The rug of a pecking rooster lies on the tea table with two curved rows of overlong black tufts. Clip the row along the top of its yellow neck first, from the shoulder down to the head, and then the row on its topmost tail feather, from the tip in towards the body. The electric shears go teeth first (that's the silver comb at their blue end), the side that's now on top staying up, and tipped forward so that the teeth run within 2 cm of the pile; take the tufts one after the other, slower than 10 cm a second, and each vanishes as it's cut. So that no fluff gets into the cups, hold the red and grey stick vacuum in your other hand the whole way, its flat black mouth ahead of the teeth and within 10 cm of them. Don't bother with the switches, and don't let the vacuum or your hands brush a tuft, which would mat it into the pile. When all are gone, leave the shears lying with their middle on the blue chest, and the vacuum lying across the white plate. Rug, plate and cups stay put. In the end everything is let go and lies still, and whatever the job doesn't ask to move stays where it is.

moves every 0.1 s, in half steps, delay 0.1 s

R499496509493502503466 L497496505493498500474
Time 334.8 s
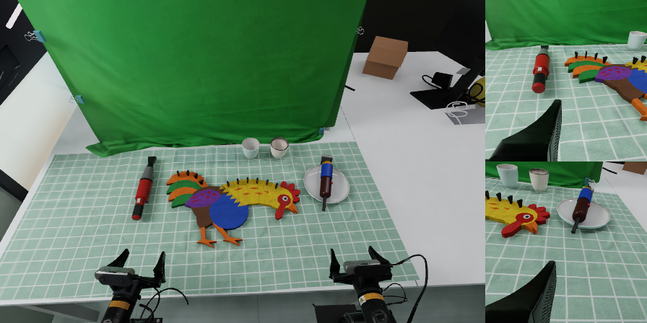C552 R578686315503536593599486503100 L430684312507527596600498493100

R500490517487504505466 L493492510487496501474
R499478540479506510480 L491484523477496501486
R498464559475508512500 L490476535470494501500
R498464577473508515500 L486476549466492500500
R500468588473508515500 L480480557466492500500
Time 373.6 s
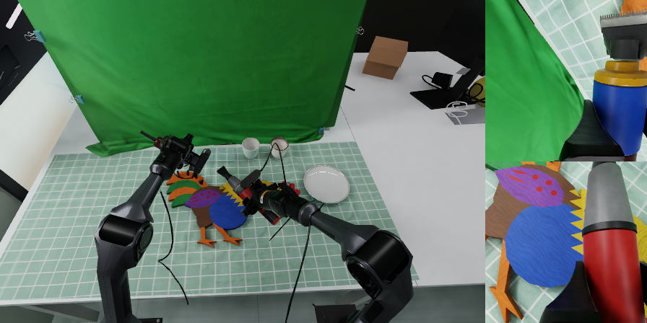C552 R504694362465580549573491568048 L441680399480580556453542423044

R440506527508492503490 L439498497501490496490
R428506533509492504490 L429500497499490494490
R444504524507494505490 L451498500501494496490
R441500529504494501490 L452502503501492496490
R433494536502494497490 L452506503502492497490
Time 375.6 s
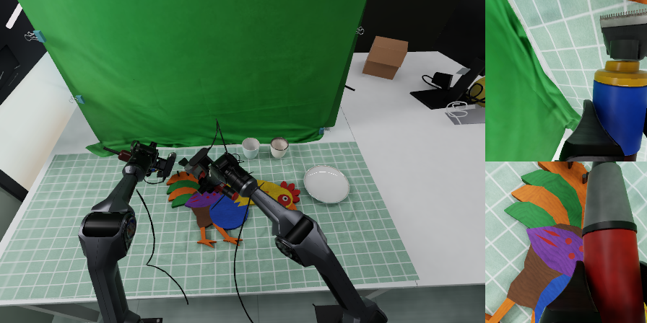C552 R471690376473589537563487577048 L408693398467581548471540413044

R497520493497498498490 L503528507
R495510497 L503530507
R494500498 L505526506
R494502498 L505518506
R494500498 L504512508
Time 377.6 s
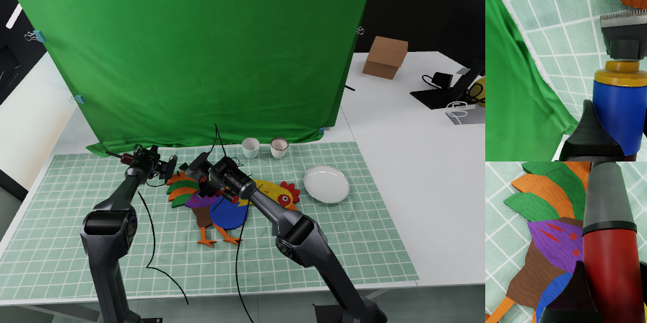C552 R471694375474590535562487577048 L409699399467581549474542413044

R539510517497504498490 L544502496497488501490
R543500518498506496490 L544498496496486502490
R543496515498504496490 L538494495498484503490
R542494510 L536494498497490505490
R543496505497504498490 L534494500497496505490
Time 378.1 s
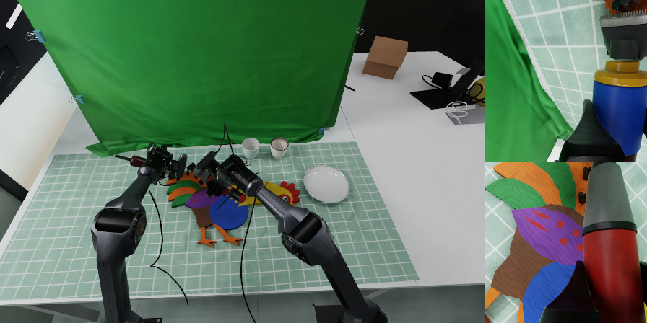C552 R478695376477591534563488577048 L417700399465582546482542411044

R541500497497504498490 L534494504497506505490
R540500491497504498490 L531494507497514505490
R537502485 L532494510497524508490
R534502482497502498490 L532496513497530508490
R530502477 L539496515499536504490
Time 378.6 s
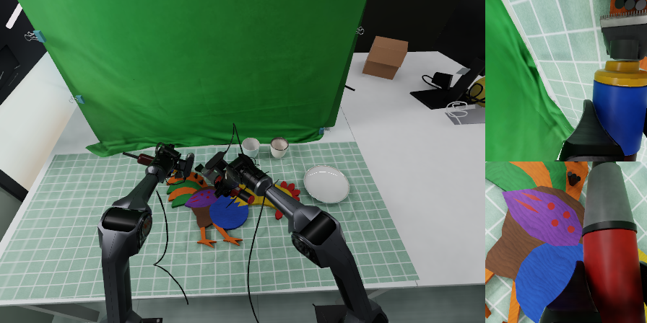C552 R485694374478592533564488576048 L424700401467582547476541412044

R529502472 L543496515501538503490
R527504468497502498490 L548496511499538502490
R523504463 L548494509499538504490
R519504462 L544490506501540503490
R517506458498504499490 L544492504501542503490
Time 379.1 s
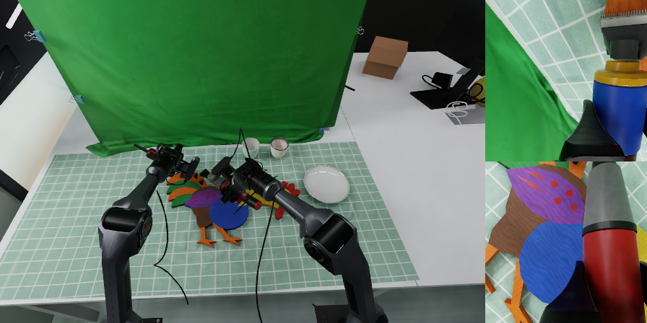C552 R491693367479593531564489576048 L430700404478582553456540420044

R512506458 L543492501501542503490
R512506458498504499490 L541490497501540503490
R514506459 L541492490502534501490
R517506461499504497490 L546492483502530501490
R520508465 L543492476503520499490
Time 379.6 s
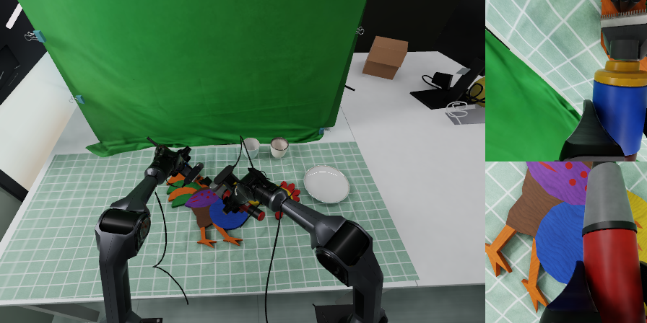C552 R493692358479593530565490576048 L438700403491582556436539433044

R520508468499504497490 L539494471501512498490
R523508470 L537494467
R525510471 L534492468501502498490
R524510473 L533492470
R523510474499504497490 L531492473502502501490
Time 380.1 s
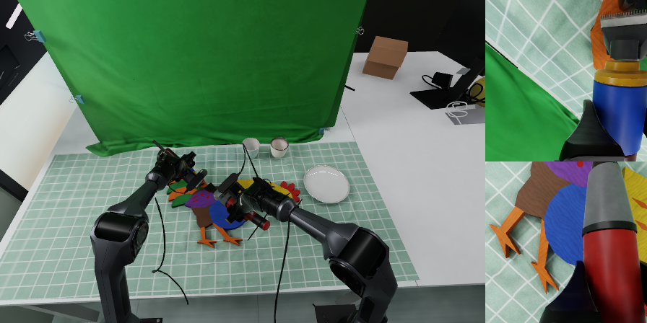C552 R497692350479593530566490575048 L443700397495583556433539436044

R518508478 L526490479503506502490
R515504481 L523488482503508502490
R512498489 L517480490504508501490
R509492494 L513472495504506501490
R508488498 L510464500504506501490
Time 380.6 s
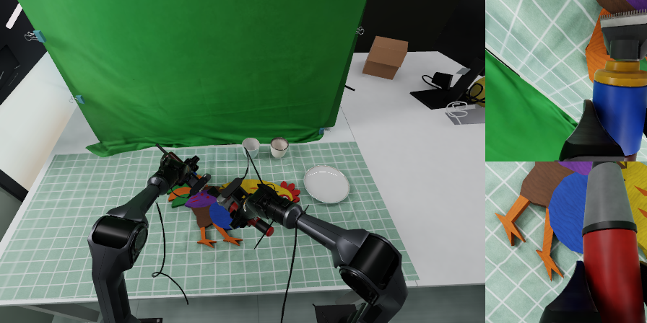C552 R499691346479593531567491574048 L446700393495583556432538437044

R508484498499502494490 L510460500
R507490500497502493490 L510468500
R507496500497502493490 L510474500
R507504500499502494490 L510482500
R507508500499502494490 L508484498
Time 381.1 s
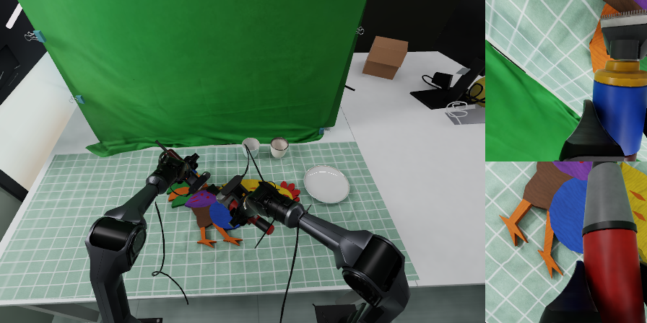C552 R499687346479592531567490574048 L446696393496582557431539439044

R507508500499502494490 L508484498
R509508501499502494490 L510484500
R509508501 L509486501
R506506499 L506490502
R503506499 L503496499
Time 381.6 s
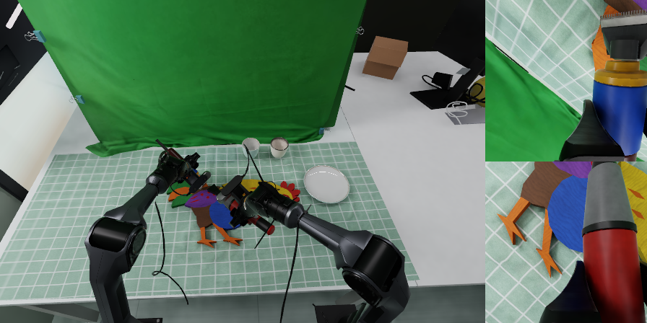C552 R499687346480593532567489574048 L447695393496582557431539440044

R502506501
R500504500
R500504500
hold
hold
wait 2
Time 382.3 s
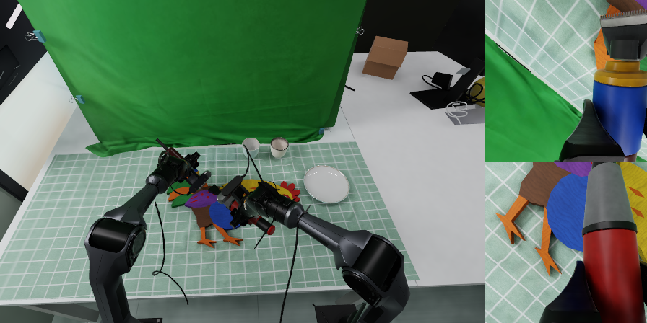C552 R500688346481593531567489573048 L448694393497582558431540440044

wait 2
R519494511500502500490 L508494496498494496490
R537488521502504501490 L516486491498488492490
R560492529501508503490 L527484485500480486490
R578494535502510504490 L536482483501474481490
R570494529503508507490 L532484486501476484490
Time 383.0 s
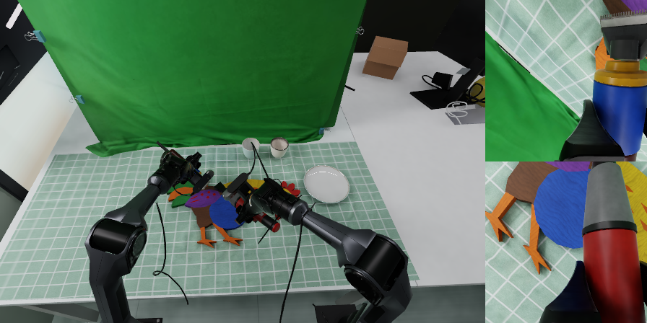C552 R506688349483593532569488571048 L451693391497583556437542435044

R565496528506508509490 L529492483501474484490
R567496530508508510490 L528496481500472483490
R563496529508508510490 L525498481499474484490
R569498531508510510490 L529502479499472484490
R572500533509510508490 L530504477499472484490
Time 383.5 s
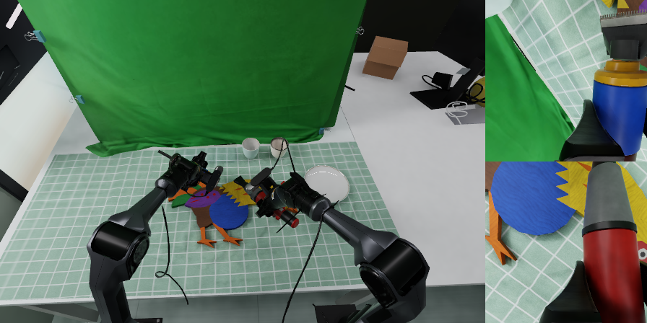C552 R521689355483592534574489566048 L458691388497583556455549425044

R566500531509510508490 L526506479500472486490
R566500534510510510490 L529508479499472484490
R568500535510510510490 L531510480499472484490
R565498533510510510490 L528510481499474487490
R568500535512510508490 L529512479499472487490
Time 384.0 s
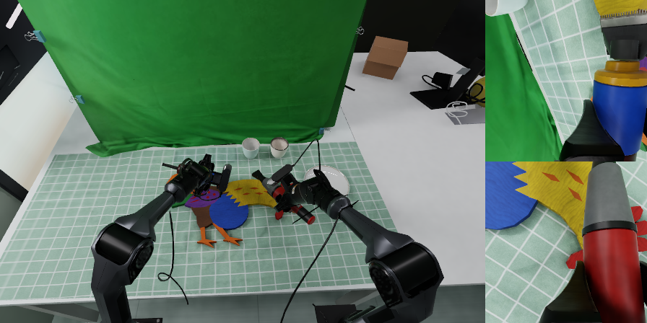C552 R536692360483591538579489561048 L466692384497583556477554419044

R571500537512512508490 L530514477497470486490
R568500535512512508490 L528516478497472486490
R570502536512512508490 L529520476497472486490
R571506537513514506490 L529524476497470486490
R565506536513512506490 L525524478498472489490
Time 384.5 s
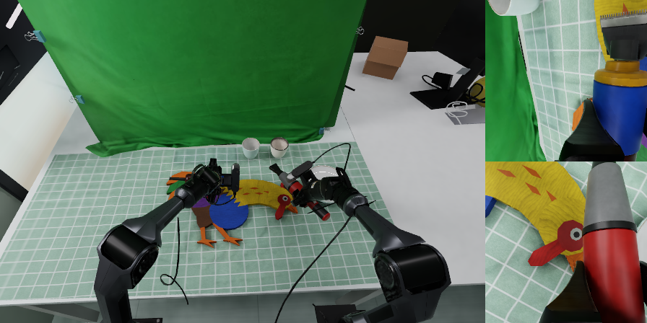C552 R551693366483589543583489554048 L475693379497583555499555417044

R569512538513514506490 L527526475496472488490
R571516542513514506490 L530530474497470486490
R563514539510514507490 L523530477497472491490
R564514544511514505490 L526532477496472488490
R565514550511514505490 L527534475496470488490
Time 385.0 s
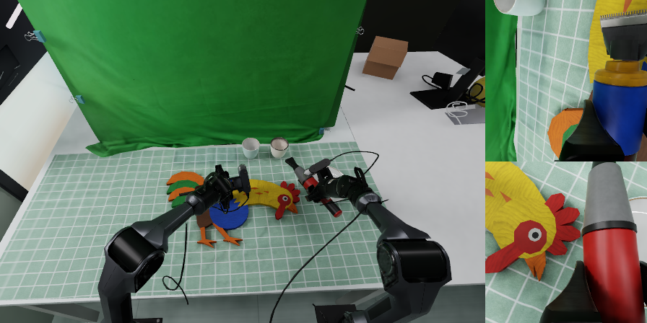C552 R564696373484586549588489547048 L483695374498583555522554419044

R556508549513512506490 L521530480497472491490
R557510554514514505490 L522534479497472491490
R556510556514514505490 L521534480497472491490
R554512555514514505490 L520532482498474492490
R539504539512512504490 L508524488499482497490
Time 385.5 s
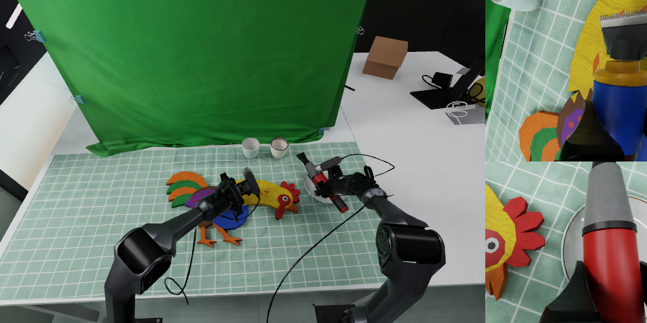C552 R575701381485583554591490540048 L490699369498584554543549425044

R532506532510510502490 L501526491500486500490
R528510527509508501490 L497530493499488502490
R529512525509508501490 L497534493499488502490
R528510522506508502490 L497534493498490503490
R525506520506508502490 L499532494498492503490
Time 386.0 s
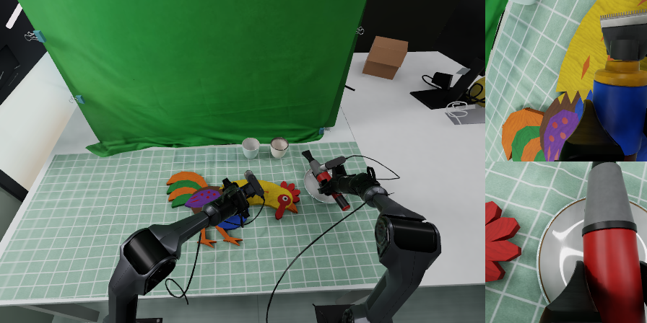C552 R580705386486581557592490537048 L493701367497584554553547429044

R520500516506508502490 L497526498499496504490
R515502513506506502490 L494526498
R512504511506506502490 L493528500
R513508509504506501490 L492532502
R513510506504506501490 L492532502498498506490
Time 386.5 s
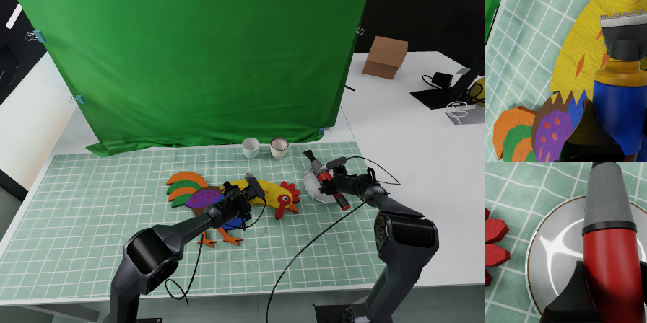C552 R581708388486580558593490536048 L494704366497584554555546431044

R512506504503506499490 L492526502
R510502502 L492520502
R509500501 L492516502
R507500500 L492514502
R507500500 L492514502
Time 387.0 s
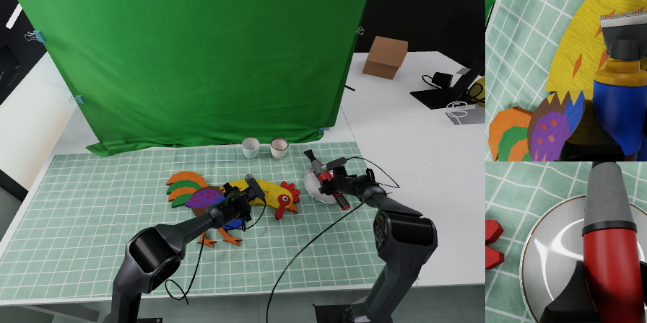C552 R582709388487579559593489535048 L494706366496585553555546431044

R507500500 L492514502
R506500499 L493512500
R504500498 L493508500
R504500498 L494504498
L494504498
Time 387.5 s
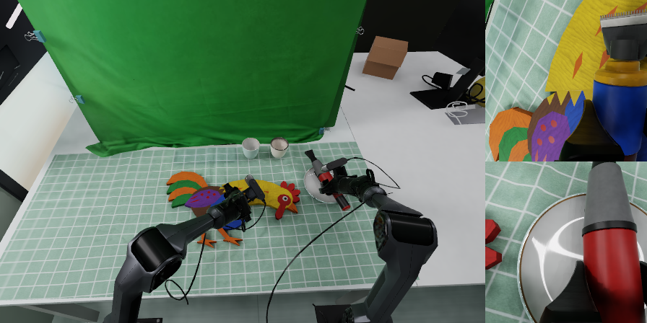C552 R582709388488579560593488534048 L493707367495584554555547431044

R502496501 L497504498
L497504498
L497504498
L497504498
L497502498
L497502498
L497502498
L498502499
hold
R500498500500498500527 L498502499500500500523
R500498500500498500527 L498502499500500500523
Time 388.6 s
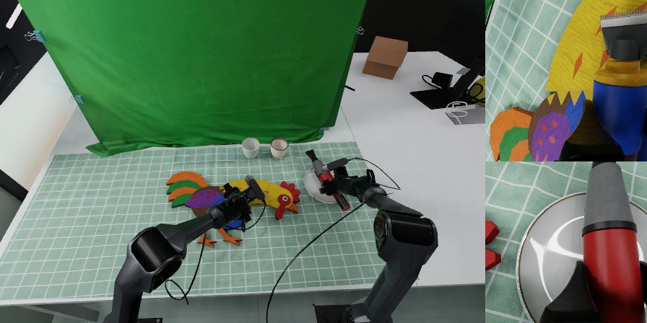C552 R583709388488579560594489533049 L493707367495584554554548431045

R500498500500498500523 L500502500500500500520
R499512494497498501505 L498508496
R497520491 L498510496
R497520491 L498510496
R496520492 L498510496
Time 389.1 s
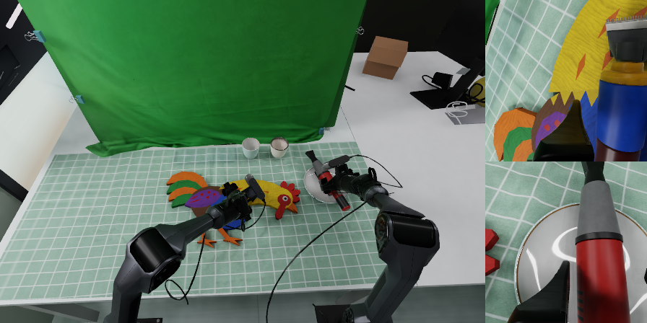C552 R583706390489577562594487533074 L493706367495583555554549431065

R500504483 L501496488
R501488474 L499482480
R505462462 L501458467
R505436455 L504436456
R502424458 L504426459
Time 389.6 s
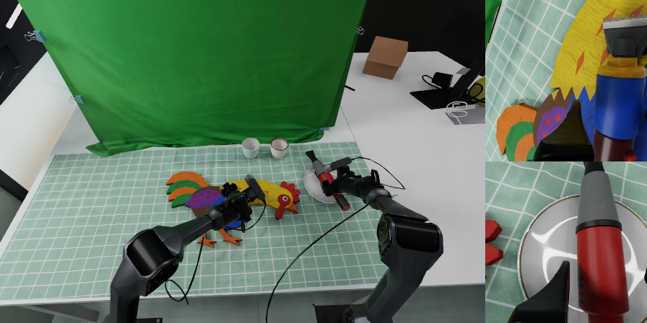C552 R584704386489578561594488532074 L493702365494583555554549431065

R502424462 L505424465
R501440471 L503436478
R501454481 L503446485
R500470490 L504466491
R499480497 L506482495
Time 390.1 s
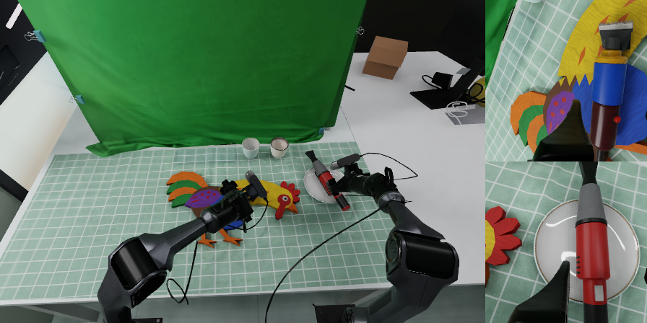C552 R585692380488579560594489533074 L493690359493584554554549431065

R500486500 L507490497
R500488500 L506492499
R500486500 L506492499
R501486503 L506492499
R501490503 L506492499
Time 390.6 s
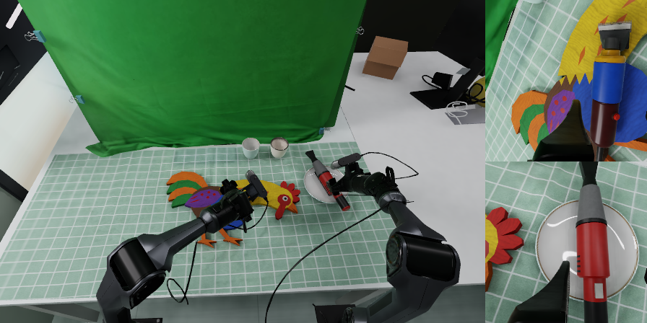C552 R584691379488579560594489533074 L493689359493584554554548431065

R502494501 L503494499
L503496499
hold
hold
hold
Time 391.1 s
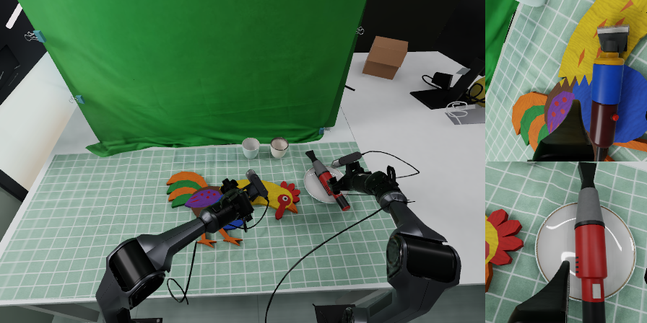C552 R585690379488579561594489533074 L494688359494584554554548431065

hold
hold
hold
hold
hold
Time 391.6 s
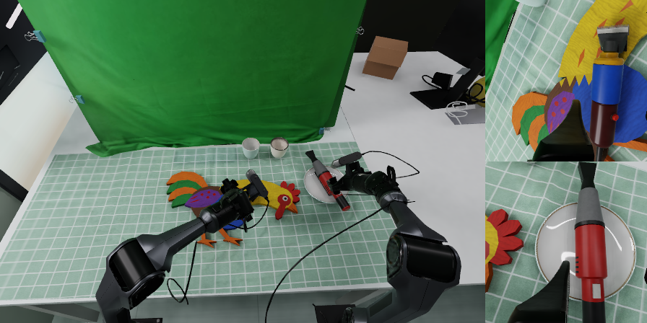C552 R585690379488579561594489533074 L494688359494584554554548431065

hold
hold
hold
hold
hold
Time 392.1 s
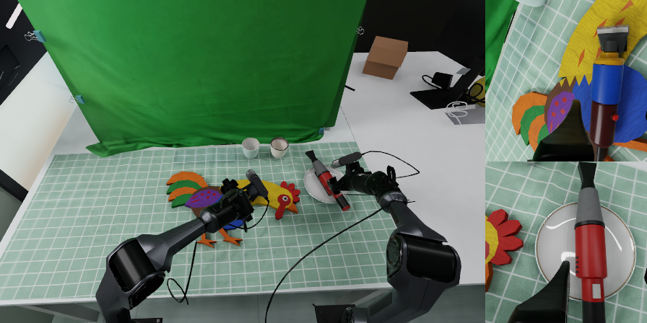C552 R585690379488579561594489533074 L494688359494584554554548431065

done
